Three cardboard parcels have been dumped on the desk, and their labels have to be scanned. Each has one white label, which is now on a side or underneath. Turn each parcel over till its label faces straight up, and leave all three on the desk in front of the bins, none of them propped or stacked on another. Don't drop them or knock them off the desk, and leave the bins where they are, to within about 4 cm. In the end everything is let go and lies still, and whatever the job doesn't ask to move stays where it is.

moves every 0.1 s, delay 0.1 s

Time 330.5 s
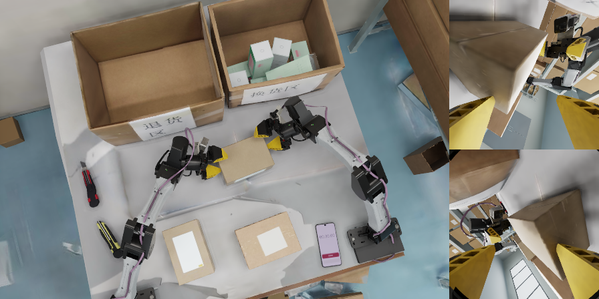C578 R531857329418551474556579476095 L496857307596529502526411537095

R506513494493497500500 L491506489495502499500
R508511495494497500500 L490503488496503499500
R509512495494497500500 L489497490497502499500
R509511497494498500500 L488486493499502498500
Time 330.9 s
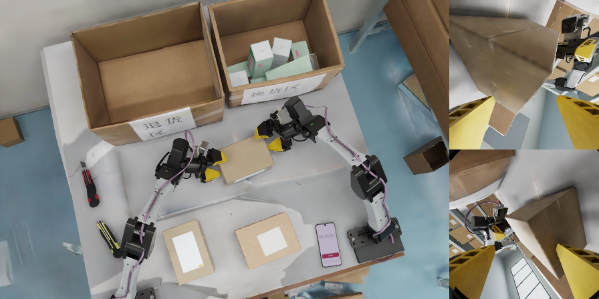C578 R532858328418551472557579476095 L495863305595531500528413541095

R509511497494498500500 L487484492499502497500
R509510496494498500500 L487481491499502497500
R507510494494497500500 L491477492500502497500
R504510493494497500500 L494471494502502497500
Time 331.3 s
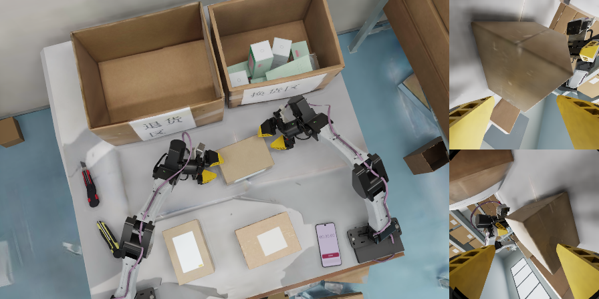C578 R535859330418551473557579476095 L492867304595532500529414543095

R501510492494497500500 L497468495502503496500
R500509492494498500500 L497469495502503496500
R499509493494498500500 L497471495501502497500
R499509493494498500500 L497472495501502497500
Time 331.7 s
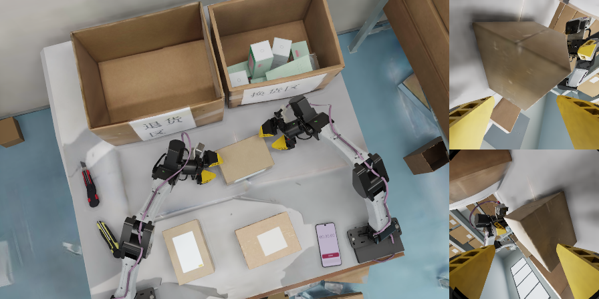C578 R535859330419551472557578476095 L492866304595531500528414542095

R499509493494498500500 L497472495501502497500
R499508493494498500500 L497472495501502497500
R499508494495498501500 L497472495500502497500
R498508494495498501500 L497472495500502497500
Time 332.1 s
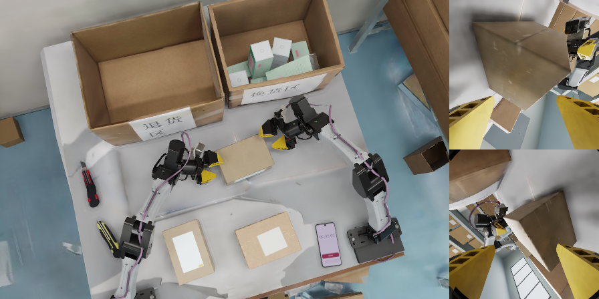C578 R536859329419551472558578475095 L492866304595531500528414541095

R498508494495498501500 L497472495500502497500
R498508494495498501500 L497472495500502497500
R498508494495498501500 L497472495500502497500
R498508494495498501500 L497472495501502497500
R499508494495498500500 L497471496501502497500
R499507496496499500500 L497471496501502497500
R500503497 L497471496500502497500
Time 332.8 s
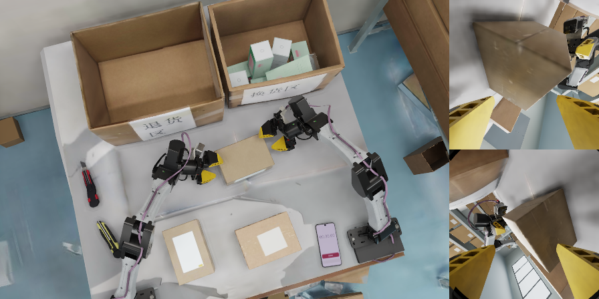C578 R535861329419550469557577473095 L492866304595531500529414541095

R500500498 L497471496500502497500
R499500498 L497471496501502497500
L497471496501502496500
L497470496501501496500
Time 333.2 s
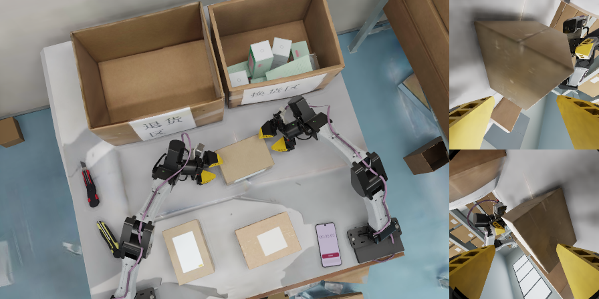C578 R535861328419549469557577473095 L492866303595532499529414542095

R500500500500500500500 L500500500500500500500
hold
hold
hold
L500498499
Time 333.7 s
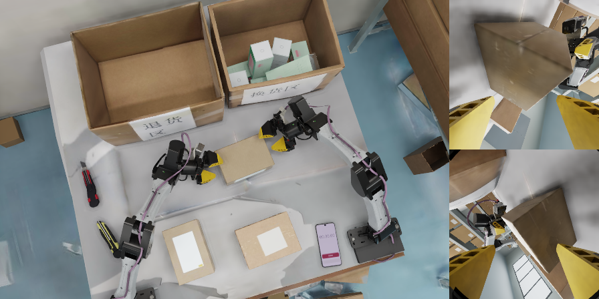C578 R535861328419549469557577473095 L492867304595532500529413541095

L500498499
R502500495507503503500 L503498494506501503500
R504501490515505506500 L505498489513501506500
R506498487521508509500 L507496484519501508500
R500482494529510512500 L509486482524502509500
R494471501535511516500 L512478483528502509500
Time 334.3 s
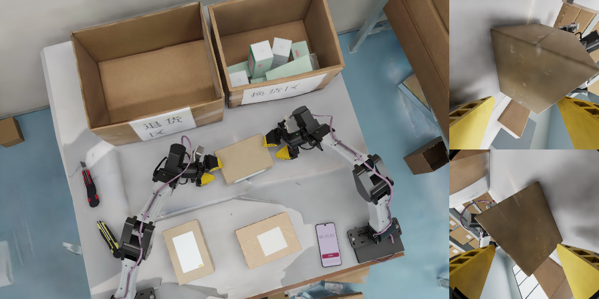C578 R540869320417550475555580476095 L492872300592539504536412531095

R494470505536512517500 L513477485529502509500
R496474505535513516500 L510477489530501509500
R497476505534513516500 L508476492531501508500
R495474509527511513500 L505476497524501505500
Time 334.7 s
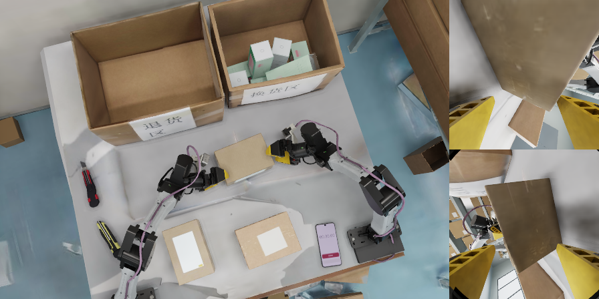C578 R541868316411546492546589494095 L495872294588546509545411512095

R495471510526511513500 L504476498523501505500
R496469510525511513500 L504477498522500504500
R499472504523510512500 L504478495521500505500
R498473505518508510500 L505476497517500502500
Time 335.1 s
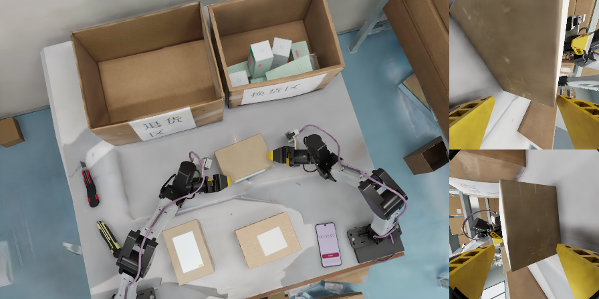C578 R542868315408539505539592508095 L496872291585550516551414496095

R498472506518508510500 L506474499516501502500
R500473506518509511500 L504475499516500502500
R501476502519509511500 L504476496517500503500
R501476500519509511500 L505476494517501503500
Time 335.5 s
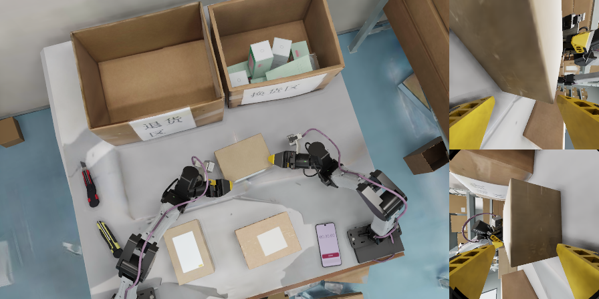C578 R542868313407533514535592518095 L498872289583552522555418484095

R500475504517507509500 L505475497514501501500
R499477507513506507500 L503475501511500499500
R499479508510505506500 L500477502508500499500
R500483507508505505500 L500478502506499498500
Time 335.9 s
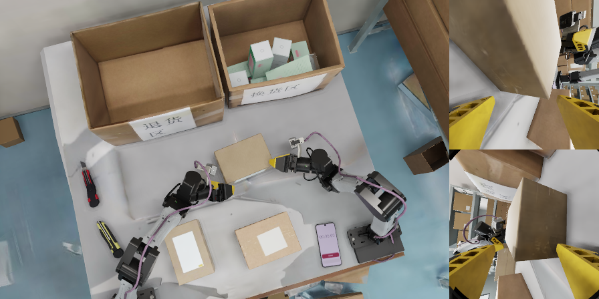C578 R542866312406527518531592525095 L499871288582552524557421478095

R500485505506504504500 L500477501506500498500
R501487504506504503500 L500477501505500498500
R501489504505504503500 L500477500505500498500
R501489504505504503500 L500477500505500498500
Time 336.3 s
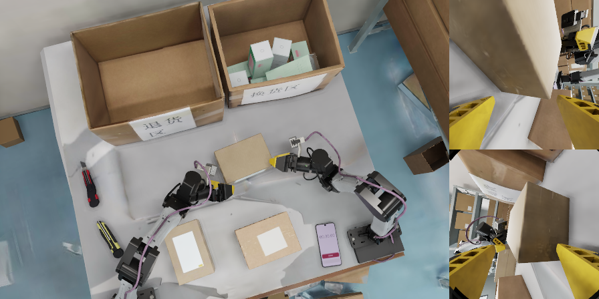C578 R542864313405525520530592527095 L499871289581552525558422477095

R501489503505504503500 L500477500505500498500
R501489503504504502500 L501477500504500498500
R501490503504504502500 L501478500504500498500
R501490503504503502500 L501478500504500498500
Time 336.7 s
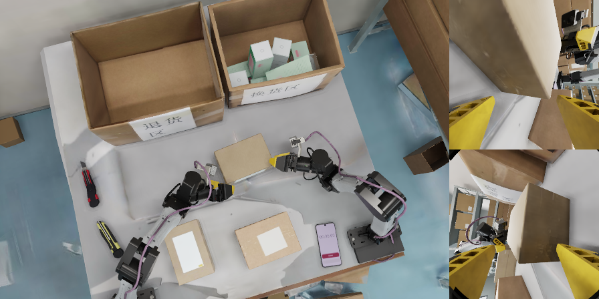C578 R542864313405525520530592527095 L499871289581552525558422476095

R501490503504503502500 L501477500504500498500
R501490503504503502500 L501477500504500497500
R501490503504504502500 L501477500504500497500
R501490503504504502500 L501477500504500497500
R501490503504504502500 L501478500504500498500
R501490503504503502500 L501478500504500498500
R501490503504503502500 L501480500504500498500
R501490503504503502500 L500485500503500498500
R501490503504503502500 L500487499
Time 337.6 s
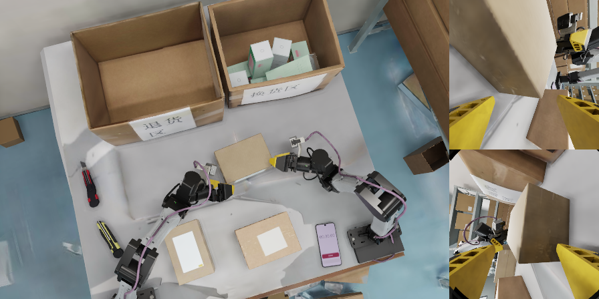C578 R542864313405525520530592527095 L499869289582551526557422475095

R501490503504504502500 L500488499
R501490503504503502500 L500487500
R501490502504503502500 L501486500
R501489502504502502500 L501486500
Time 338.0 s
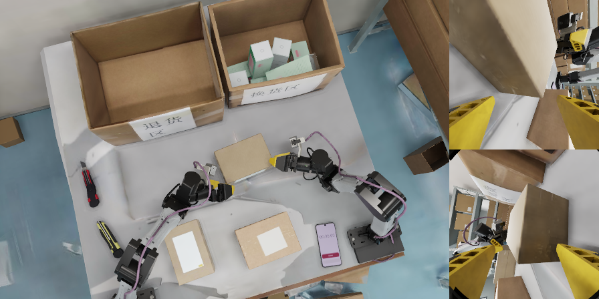C578 R542864313406525521530591527095 L499869289582551526557422475095

R501489502504502503500 L501486500
R500489502504502503500 L501486500
R501489502504502503500 L501486500
R501490502504502502500 L501487500
R501490502503502502500 L500492500
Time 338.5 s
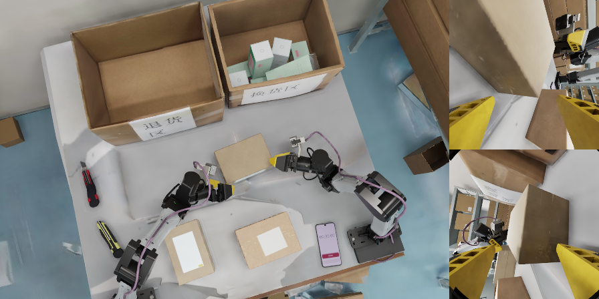C578 R542864314405525521530591527095 L499866289582550527556422474095

R501491502503503502500 L500497499
R501491502503503502500 L500502499
R501490502503502502500 L500504499
R501490501503502502500 L500503499
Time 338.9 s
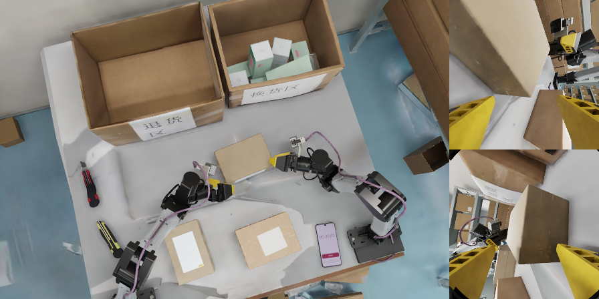C578 R542864314405525521530591528095 L499865289583549528556422473095

R501490501503502502500 L500503499
R501490502503502502500 L500503499
R501490502503502502500 L500503499
R500490501503502502500 L500503499
R501490502503502502500 L500503499
R501490502503502502500 L500503499
R491490496503502502500 L511501503
R481489490503502503500 L522500507500501500500
R479485485503499504500 L526492507503503497500
R481480487503497506500 L524489506505504496500
R492477481503495508500 L522493491504502496500
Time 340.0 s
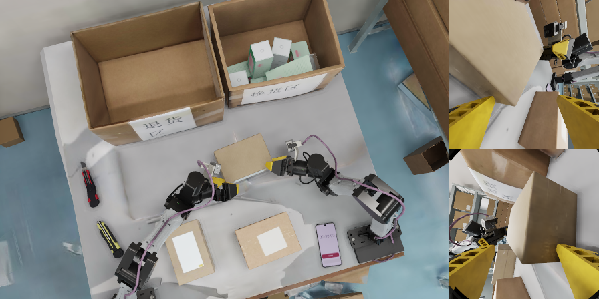C578 R539864310406526521531591529095 L503861290584547528554421471095

R497475469503493509500 L528488479506501495500
R498474466504493509500 L529487476506501494500
R501474457503491508500 L532485465505502494500
R503473452503490509500 L532484463505501493500
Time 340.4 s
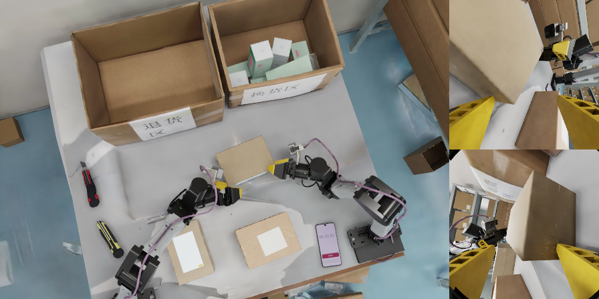C578 R541865306406525522531590529095 L506862285583547530555422471095

R500473457503490509500 L528483471505500493500
R500468457500490509500 L529475471503500491500
R499462457498490508500 L529467474502499489500
R499461456497489508500 L527462476502499488500
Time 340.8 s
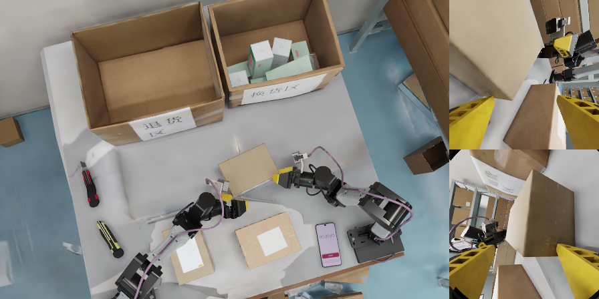C578 R545864298406526519531590530095 L511863274582548530556421474095

R488452478492490506500 L517449498499501486500
R477446501488490504500 L506438523496502483500
R471444512483490501500 L499434536492503482500
R471444513481490500500 L497434539490503482500
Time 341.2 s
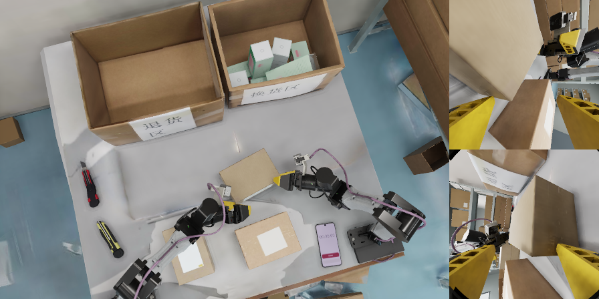C578 R543856300407532518535591520095 L512856272584547526551415487095

R474455503477488498500 L498444534489505483500
R477467496474487495500 L499457529487506485500
R478478495471487494500 L501468527485507485500
R476485496470487493500 L500476527483507486500
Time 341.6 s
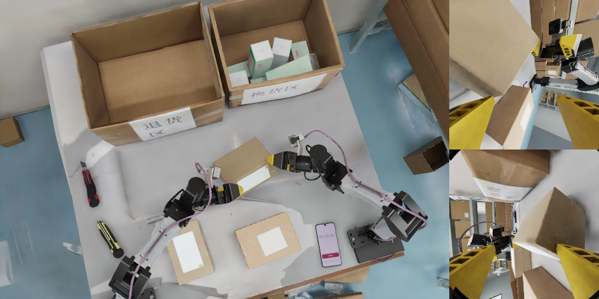C578 R538845310409538515540592507095 L507844283588541522542409501095

R476491496469487493500 L498482528482507486500
R476494496469488492500 L497486528482506487500
R478498496469489492500 L497491528482506487500
R479502496468490492500 L496495528481506487500
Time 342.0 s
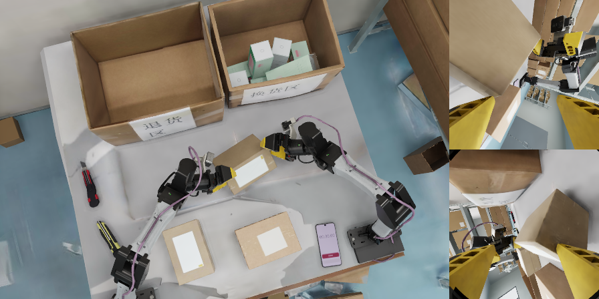C578 R533843321413549505548587488095 L502841292592536513533408522095

R480506496471491493500 L496502529485505490500
R481510496475492494500 L495508529488504492500
R483514494480493496500 L495515528493503495500
R484518495484494497500 L495521527497503498500
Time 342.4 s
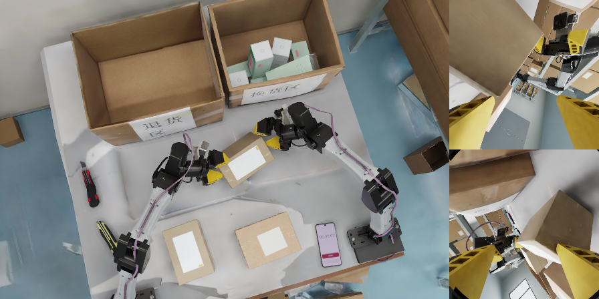C578 R528844331417555495555579473095 L497840302596528505524411540095

R484523497486494498500 L495529527
R484526499488494498500 L495535526500502501500
R486521492489494498500 L499533518
R495520489491496497500 L500534507498502502500
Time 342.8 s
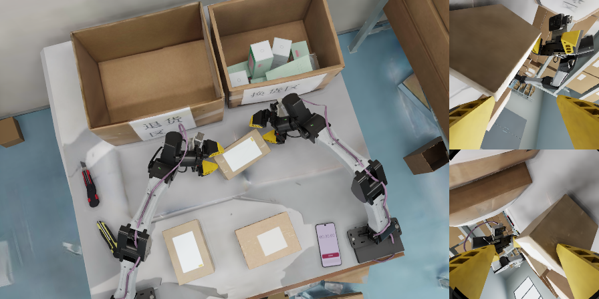C578 R525849337418557492556577470095 L493843310596527505522411540095

R502516487492497497500 L501533498496502502500
R503513490494498498500 L499530496495501502500
R507512493494498498500 L495529495495501502500
R510511495495499498500 L492522495496501502500
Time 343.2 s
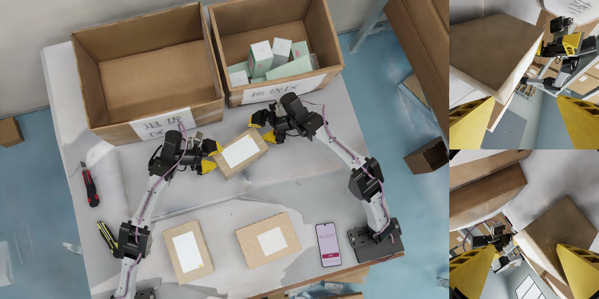C578 R526852337419558490558575468095 L492848311596528504524412542095

R512510498495499498500 L490514496
R512509498496499498500 L490509495
R513505501497499499500 L489505494
R513505502 L487500495
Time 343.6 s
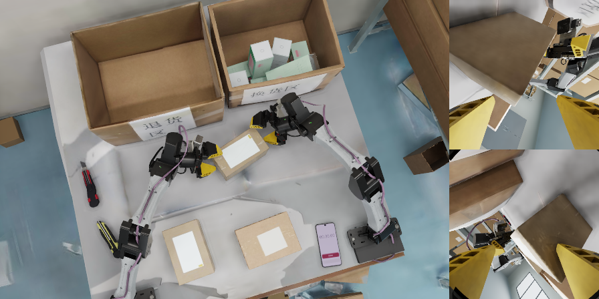C578 R527854336420558488559574467095 L491853309595530503526414544095

R513505502 L486494496
R511505500 L488489497
R508504498 L491489497
R505504497 L494491497
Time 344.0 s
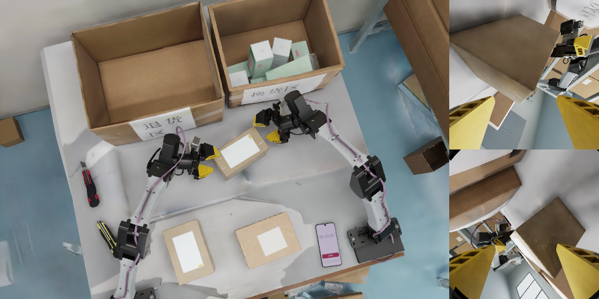C578 R530854338419558488558574467095 L489854308595531503526414544095

R504503497 L495494497
R504503497 L495495497
R504503497 L495495497
R504503497 L495495497
R504503497 L495494498
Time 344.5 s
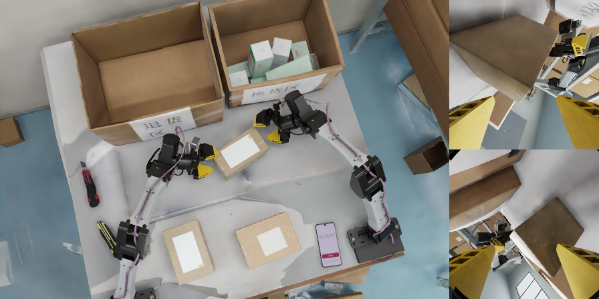C578 R530854338420558487559574467095 L489854308595531503526414544095

R504503497 L495493498
R504503497 L496494498
R504503497 L496494498
R504502497 L496494498
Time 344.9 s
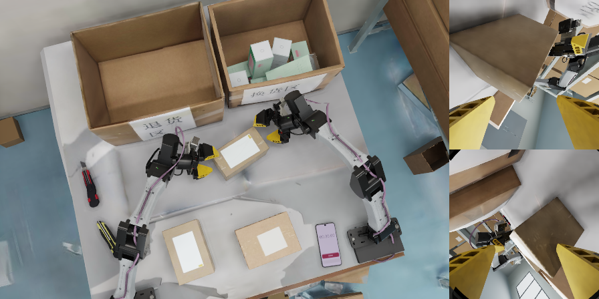C578 R530854338420558487559574467095 L488854308595530503526414544095

R504503497 L496494498
R503501498 L496494498
R503501499 L496495498
R503500499 L497495499
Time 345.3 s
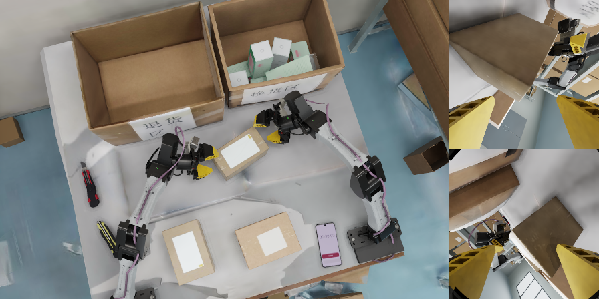C578 R530855337420558486559573466095 L488853308595530503526414543095

R503500499 L498497499
R503500499 L498498499
R503500499 L498498499
R503500499 L498497499
R503500499 L498498499
R502500500 L498498499
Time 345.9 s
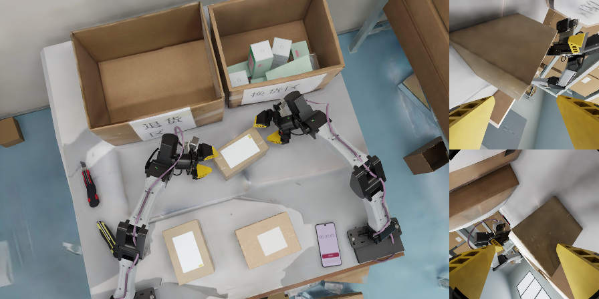C578 R531855337420558486559573466095 L488853308595530503526414543095

L498497499
L498497499
L498497499
R500498500 L498497499
R509488502 L495494493
R517479504 L492490488
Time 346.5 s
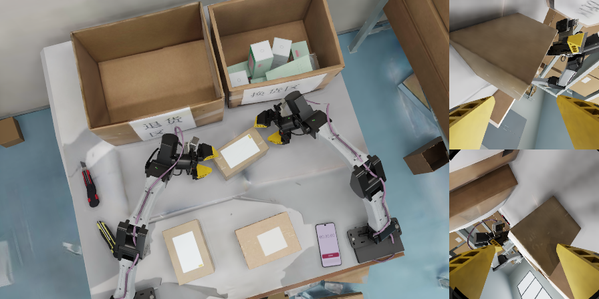C578 R531855337420559485560572465095 L488853307595530502526414544095

R516478504 L492491489
R516470504 L493490490
R512463502504499503500 L494494490
R511459500504499503500 L494498489
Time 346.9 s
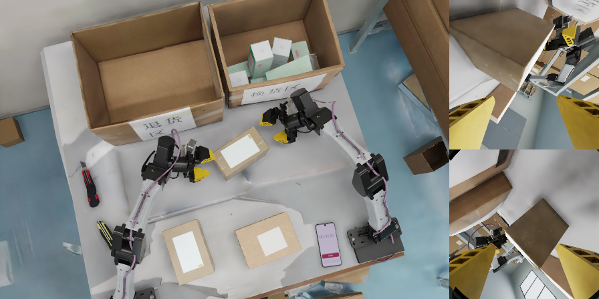C578 R537855338422560484561569462095 L485849303595530502526414544095

R510460501505499503500 L495498492
R508466501504499503500 L496497495
R507471500504499503500 L496497496
R506474499503499502500 L497498496
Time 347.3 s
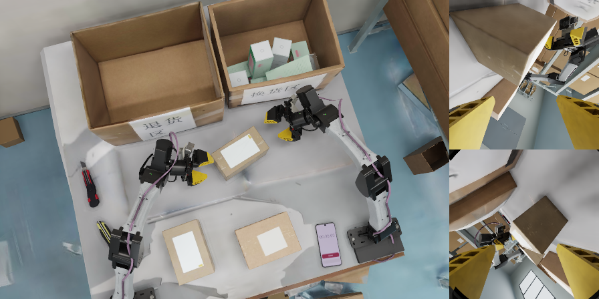C578 R540849339421560485560571463095 L484848301595530502526414544095

R506474499503500502500 L497498496
R505472500504500503500 L497499496
R505471501504500503500 L497498496
R505472501504500503500 L497499497
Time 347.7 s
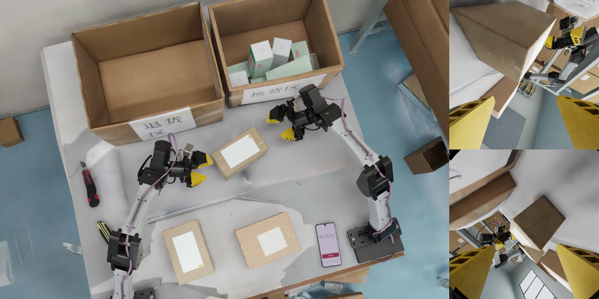C578 R542848339421560484561570463095 L483847300595530502526414544095

R503475500504500503500 L498500498
R501478500504499503500
R500479499504499503500
R499480499504499502500
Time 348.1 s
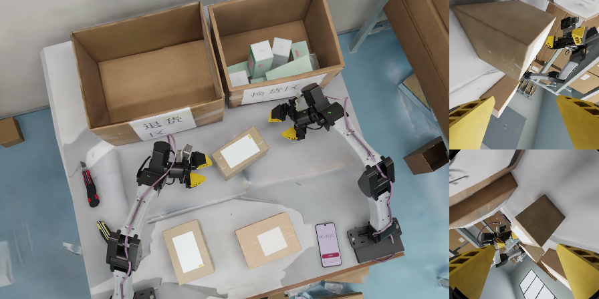C578 R543846339421559484560570463095 L482847299595530502526414544095

R499480500504500502500
R499480500504500502500
R499481501504500502500
R499482501504500502500
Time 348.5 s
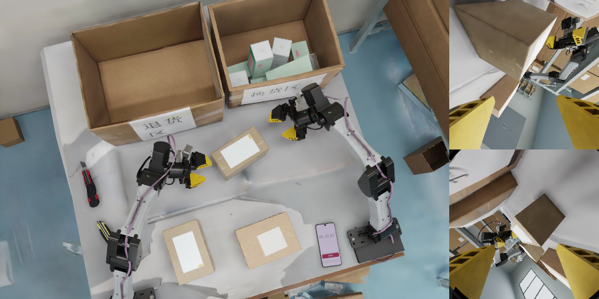C578 R543846339421559484561570463095 L482847299595530502526414544095

R499481501504500503500
R499482501504500503500
R499482501504500502500
R499482501504500502500
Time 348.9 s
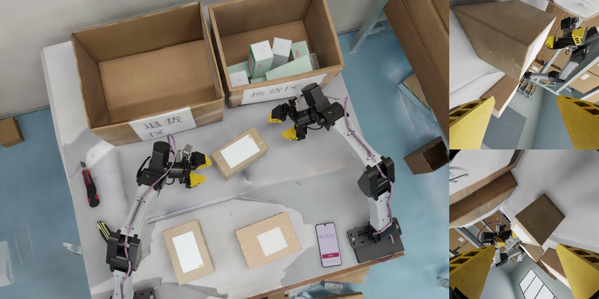C578 R543846339421559484561570463095 L482847299596529502526414544095

R499482501504500502500
R499482501504500503500
R498482501504500503500
R499483501504500502500
R499484501503500502500
R499485501503500502500
R499486501503500502500
